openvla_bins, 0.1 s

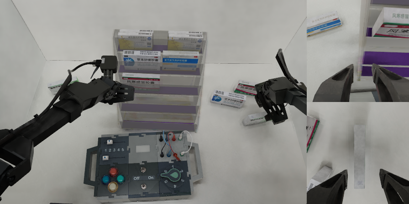R 413 37 845, 25 42 87, 23 85 -47, 48. L -131 -20 790, 2 5 100, 100 4 -2, 26. Camera 862, 0 -50 -87

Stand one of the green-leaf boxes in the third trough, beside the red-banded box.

128 128 128 128 128 128 187 128 128 128 128 128 128 95
